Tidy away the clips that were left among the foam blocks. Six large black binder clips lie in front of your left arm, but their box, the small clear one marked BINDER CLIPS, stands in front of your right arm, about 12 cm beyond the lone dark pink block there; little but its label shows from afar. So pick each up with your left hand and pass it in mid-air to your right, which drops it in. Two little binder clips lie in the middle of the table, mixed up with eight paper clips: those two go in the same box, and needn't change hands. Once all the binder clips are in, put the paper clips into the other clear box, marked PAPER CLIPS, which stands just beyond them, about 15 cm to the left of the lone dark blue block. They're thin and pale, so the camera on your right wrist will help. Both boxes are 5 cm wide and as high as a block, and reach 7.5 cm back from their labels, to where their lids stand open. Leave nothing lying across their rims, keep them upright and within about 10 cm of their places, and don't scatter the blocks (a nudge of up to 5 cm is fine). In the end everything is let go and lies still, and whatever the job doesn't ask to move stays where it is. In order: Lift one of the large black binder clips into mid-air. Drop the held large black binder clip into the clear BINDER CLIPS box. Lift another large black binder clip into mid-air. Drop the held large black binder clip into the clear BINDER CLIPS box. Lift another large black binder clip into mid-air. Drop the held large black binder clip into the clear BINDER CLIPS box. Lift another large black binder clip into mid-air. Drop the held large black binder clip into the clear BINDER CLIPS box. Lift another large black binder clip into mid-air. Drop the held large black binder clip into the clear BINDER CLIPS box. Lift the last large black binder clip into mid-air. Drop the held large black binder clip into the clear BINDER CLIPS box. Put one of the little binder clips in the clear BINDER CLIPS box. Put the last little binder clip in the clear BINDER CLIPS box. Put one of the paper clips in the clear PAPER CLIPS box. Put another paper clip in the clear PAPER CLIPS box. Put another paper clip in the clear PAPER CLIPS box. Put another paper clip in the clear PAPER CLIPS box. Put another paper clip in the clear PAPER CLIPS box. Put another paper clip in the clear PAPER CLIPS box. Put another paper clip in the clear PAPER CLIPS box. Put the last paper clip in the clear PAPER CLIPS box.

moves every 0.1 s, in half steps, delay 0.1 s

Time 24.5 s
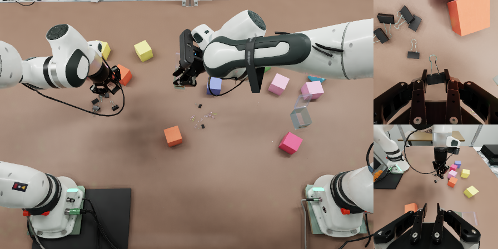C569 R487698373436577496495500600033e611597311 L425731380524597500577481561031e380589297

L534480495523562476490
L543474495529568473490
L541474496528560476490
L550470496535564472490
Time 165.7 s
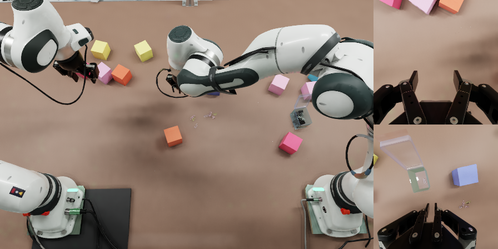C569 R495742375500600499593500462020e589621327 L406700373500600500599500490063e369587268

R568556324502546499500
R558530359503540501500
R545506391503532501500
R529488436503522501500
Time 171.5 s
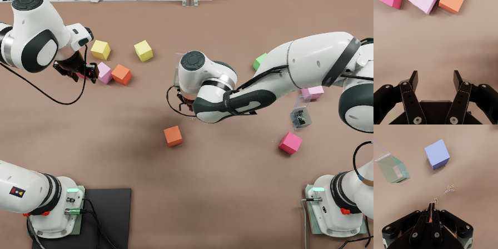C569 R502736369501600504588502452006e593611320 L406700373500600500599500490063e369587268

R443490645489450501494
R436512646488450500494
R433518648491452500494
R442514623491460500494
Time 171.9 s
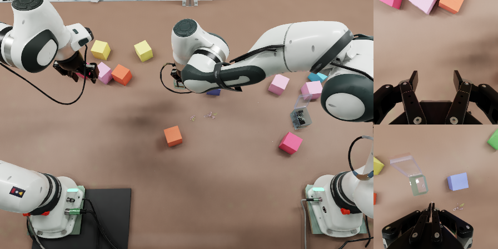C569 R496733390501600503596500474006e590622328 L406700373500600500599500490063e369587268

R452508597494468501494
R467502557494478501494
R479496528496486500494
R486490508496490500494
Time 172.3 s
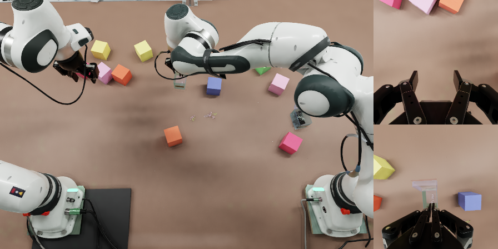C569 R491736403500600501599500483006e585635334 L406700373500600500599500490063e369587268

R493486499496490500494
R496486497496490500494
R499486498496492500494
R500490500496494500494
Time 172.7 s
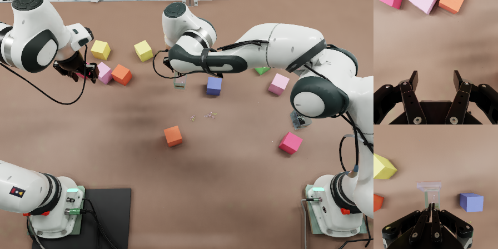C569 R489735402501600501599500485006e584637334 L406700373500600500599500490063e369587268

hold
hold
R501504502
R502504499
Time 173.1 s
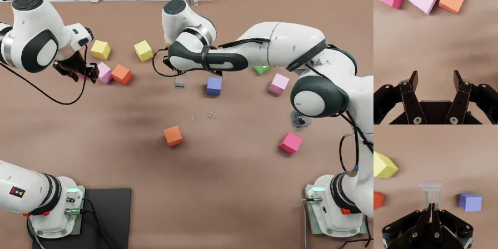C569 R490734403500600499599500487006e584638335 L406700373500600500599500490063e369587268

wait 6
R500504500
R500510500
R500532500
R499552498
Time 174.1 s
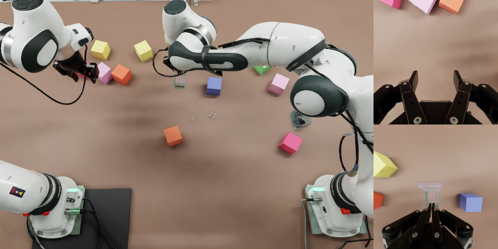C569 R490735403500600499599499487006e584639335 L406700373500600500599500490063e369587268

R499564498
R498568501
R498550501
R499530503
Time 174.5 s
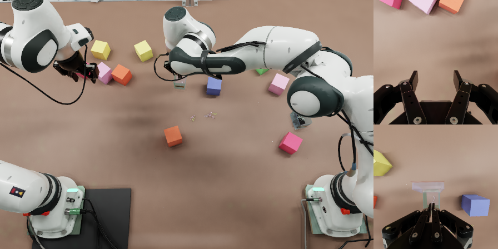C569 R490744402501600498599499488006e584642336 L406700373500600500599500490063e369587268

R500512504
R498502505
R498496505
R500492504
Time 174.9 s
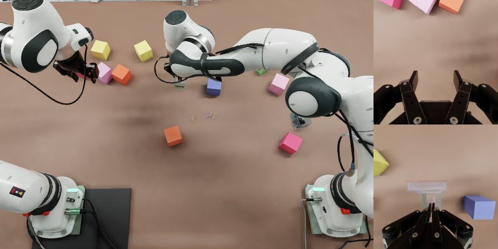C569 R489745402500600498599500488006e583643337 L406700373500600500599500490063e369587268

R502470504504500500514
R504446503504498498507
R508440493504506498507
R515440482501512497500
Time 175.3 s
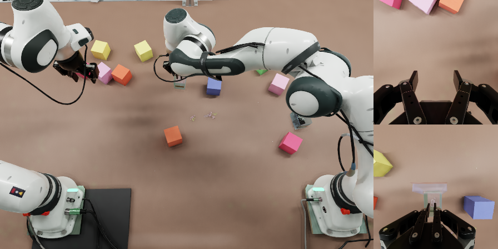C569 R488741403499600500599501488015e584641336 L406700373500600500599500490063e369587268

R541460441500544496505
R563478402498572496507
R588498365496600497507
R612506343496616497500
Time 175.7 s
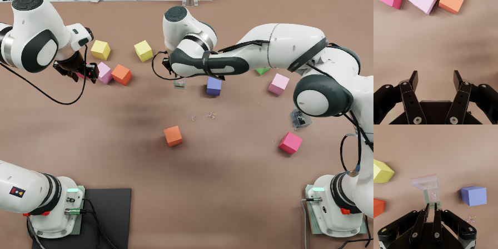C569 R489737396498600501592502461020e586631332 L406700373500600500599500490063e369587268

R631530335495624496500
R639550333497628495500
R631558347498620496500
R619556362499612498500
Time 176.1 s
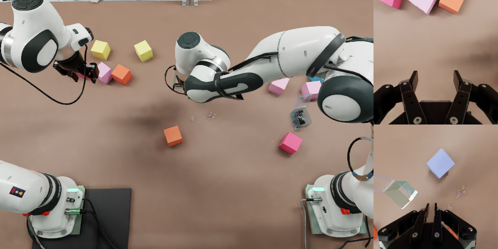C569 R503745374500600500552500415020e591617324 L406700373500600500599500490063e369587268

R590532401500580500500
R566506437500554500500
R543488470498532501500
R530480488498520501500
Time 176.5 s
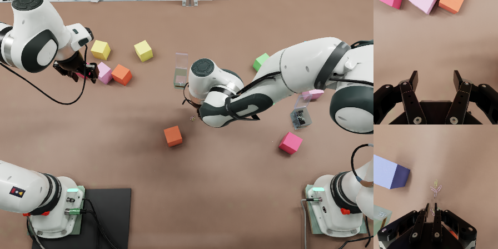C569 R512752361501600500524500403020e592611318 L406700373500600500599500490063e369587268

R522482495499514503500
R519486494499512503500
R518488490498510501500
R517488489498510501500
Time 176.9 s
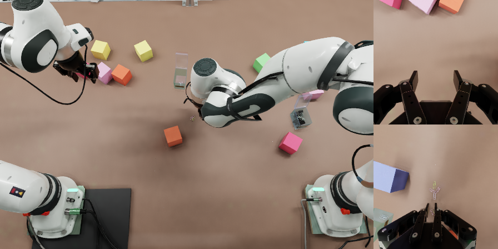C569 R513751362501600500521500402020e593609317 L406700373500600500599500490063e369587268

R516488491500508500500
R511490494
R506494494
R501498497
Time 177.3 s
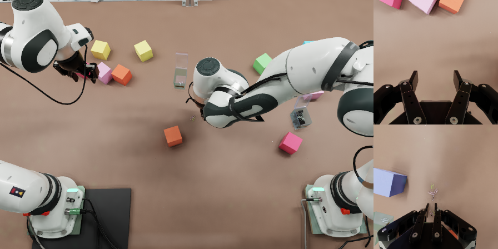C569 R514749361501600500518500402020e593608315 L406700373500600500599500490063e369587268

hold
R496504502
R496504502
R496504502
R496504502
R496504502
R496504502
R496504502
R496504502
R499512503
R504518503498498501500
R510534506498496501500
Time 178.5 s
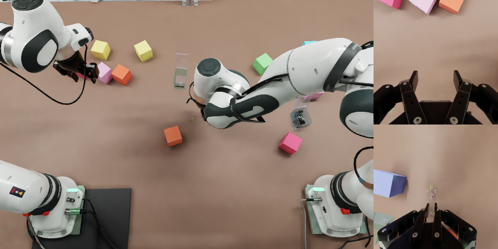C569 R515749360501600500517500402020e594608315 L406700373500600500599500490063e369587268

R517546507498494501500
R517544507500494500500
R515534506500492500500
R510522506500494500500
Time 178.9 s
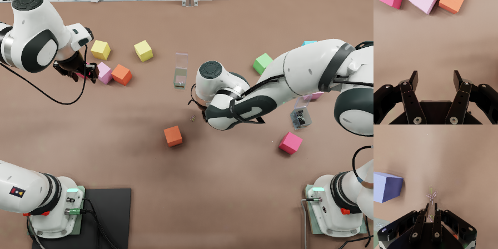C569 R516754361500600500517500401020e593609316 L406700373500600500599500490063e369587268

R506516506
R505510504500498500500
R505510504
R505508504500500500500
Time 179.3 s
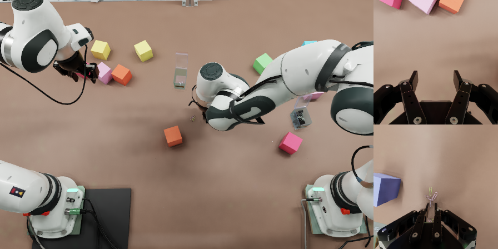C569 R517756361500600500517500401020e592610317 L406700373500600500599500490063e369587268

R505508504500502500500
R502506504
R501506502
R501506502
R501506502
R501506502500498500492
R501504502500496500492
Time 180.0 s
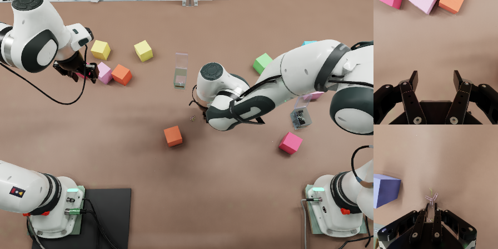C569 R517757361500600500516500401020e592611317 L406700373500600500599500490063e369587268

R501502502500494500486
R503502501500492500493
R503502501500490500489
R502502499500488500494
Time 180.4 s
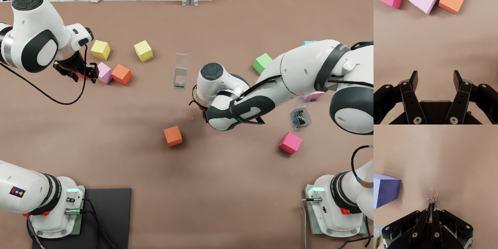C569 R517757361500600500516500401006e592611317 L406700373500600500599500490063e369587268

R502494499500488500494
R502486499500490500494
R498450505500486500494
R493414513500482500494
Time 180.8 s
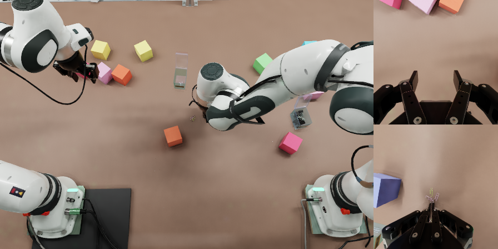C569 R517756361500600500518500402006e592610317 L406700373500600500599500490063e369587268

R472380545499454498494
R455358572501430497494
R432378605501404497494
R419412626499390498494
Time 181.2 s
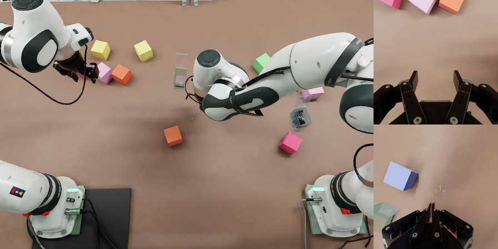C569 R511740370499600501545501411006e595609318 L406700373500600500599500490063e369587268

R407456639499380498494
R396492648498378496494
R396516643498384496494
R397522636496392497494
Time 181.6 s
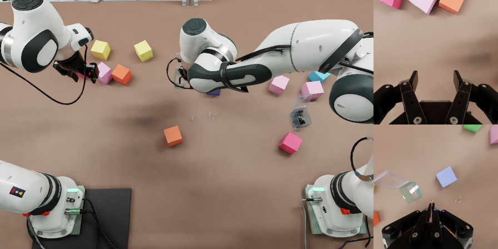C569 R500733389500600502588501453006e592618326 L406700373500600500599500489063e369587268

R420518600497422499494
R441510571497448499494
R467500541497472499494
R482490521499482498494
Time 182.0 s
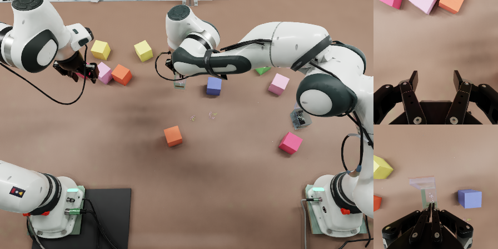C569 R491737401499600500598501481006e586633334 L406700373500600500599500489063e369587268

R490484510501488497494
R494484506501490497494
R496486502501492497494
R498488501501492497494
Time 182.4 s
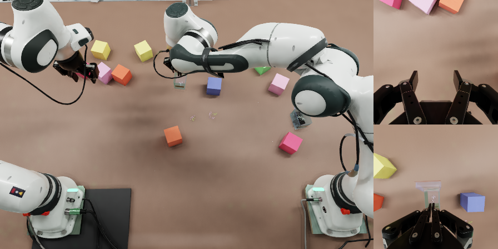C569 R490736402499600500599501485006e585637335 L406700373500600500599500489063e369587268

R499492503501494497494
R499496503
hold
hold
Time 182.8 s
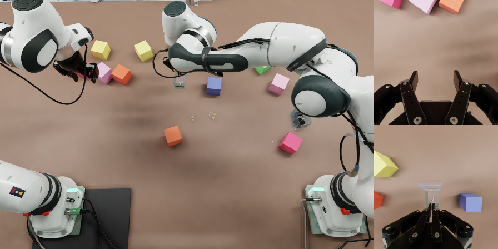C569 R490735402500600500599500488006e584637335 L406700373500600500599500489063e369587268

hold
hold
hold
hold
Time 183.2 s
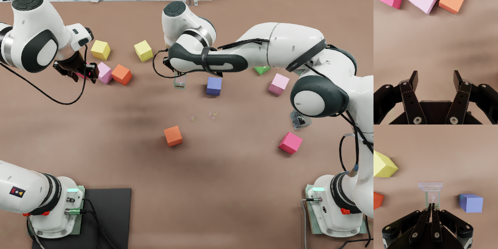C569 R489735403500600500599500488006e584638335 L406700373500600500599500489063e369587268

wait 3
R502504499
R502510499
R502532499
R500552500
R500562500
R496566502501502502494
R496546505
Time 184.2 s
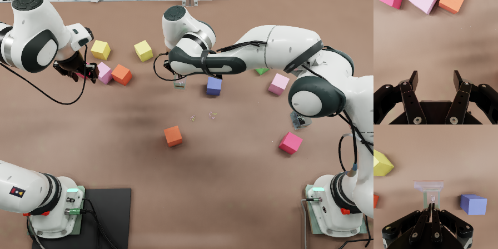C569 R490742402501600499599499488006e584641336 L406700373500600500599500489063e369587268

R497528506
R498510508
R497500511
R497494511
